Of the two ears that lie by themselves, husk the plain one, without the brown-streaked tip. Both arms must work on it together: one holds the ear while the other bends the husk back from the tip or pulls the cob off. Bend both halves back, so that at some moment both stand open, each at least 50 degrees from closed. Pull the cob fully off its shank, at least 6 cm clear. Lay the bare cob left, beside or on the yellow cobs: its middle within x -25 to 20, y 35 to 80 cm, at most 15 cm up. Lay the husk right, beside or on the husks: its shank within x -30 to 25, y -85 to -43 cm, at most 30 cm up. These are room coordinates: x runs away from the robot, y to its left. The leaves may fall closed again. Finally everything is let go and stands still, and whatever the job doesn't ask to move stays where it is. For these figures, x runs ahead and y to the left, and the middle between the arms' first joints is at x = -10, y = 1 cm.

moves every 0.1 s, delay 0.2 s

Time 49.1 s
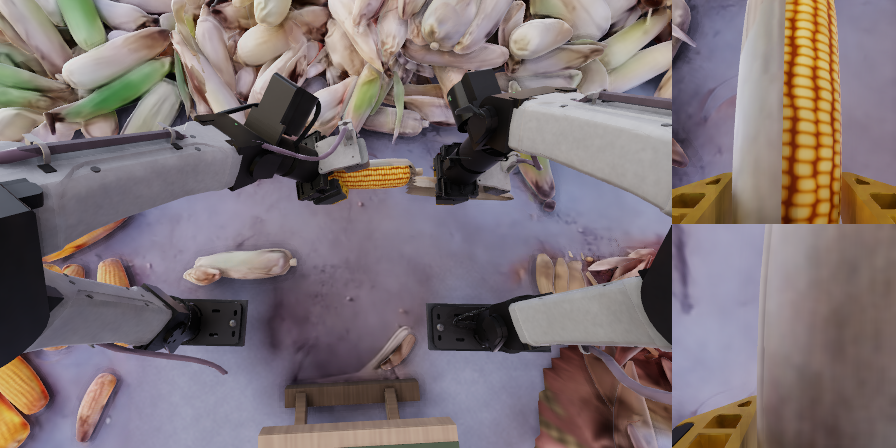C577 R553641299494600497497497400025 L504631301561578510516501401048

L500500500500500500517
R497497501 L499504501
R496497501 L498506500
R496497501 L498506500
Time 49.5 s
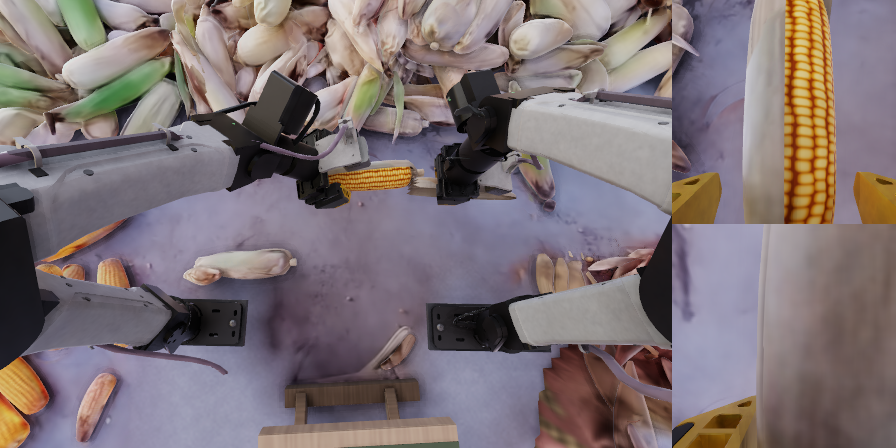C577 R554642299496600497497497400025 L505629301563577511515501401066

R496497501 L485506497
R496497501 L471505494499500502500
R497497501 L458505492
R497497501 L453503490
R498498501 L465502491500503500500
R499498502 L477504505500504500484
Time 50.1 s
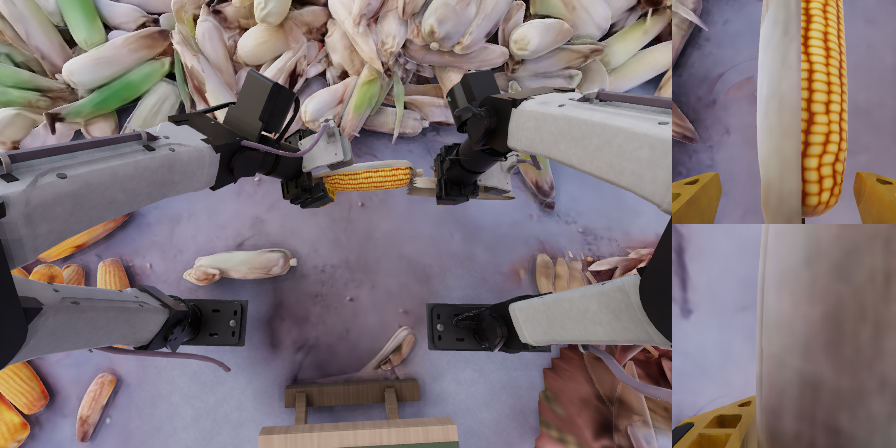C577 R554642299495600497497497400025 L496629301561578512518501402066

R500498501 L484506519499504500484
R500498501 L490506518499503500492
R500498501 L495504526500503499490
L497503530500503499490
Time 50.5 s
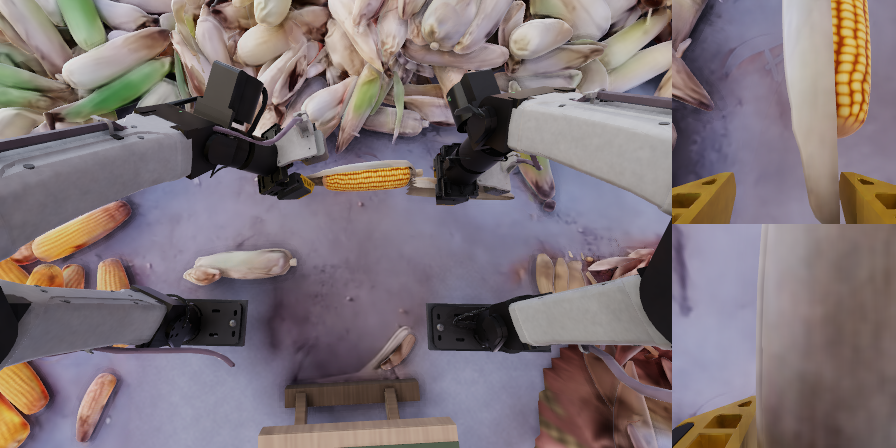C577 R554641299494600497497497400025 L487629304561578511518501402051

L496504540500502500495
L498504542
L501505542
L502505537
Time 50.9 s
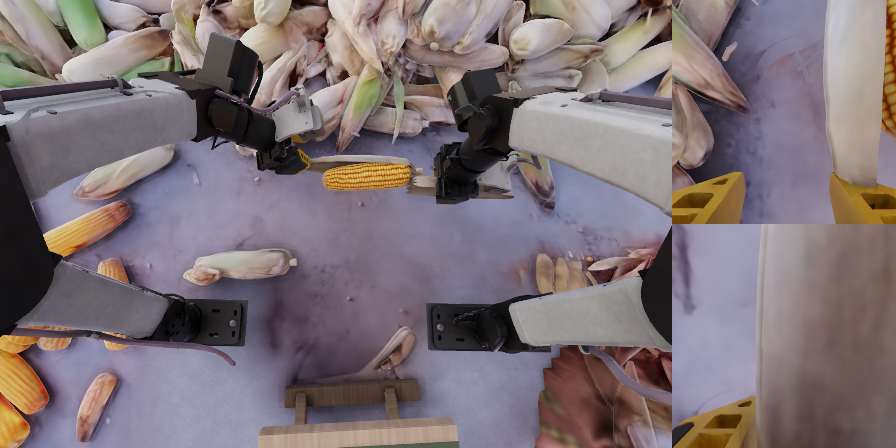C577 R554641299494600498497498400025 L487629316562578511517501401041

L505506536
L508507537
L510508537
L514509536
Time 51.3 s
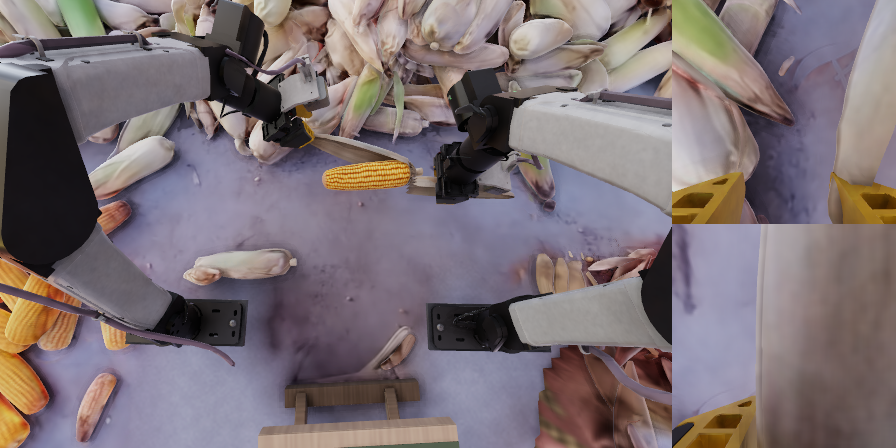C577 R554641299494600498497498400025 L489629329561578511516502401041

L518510535
L520510532
L523512529497500500500
L529513527496500500500
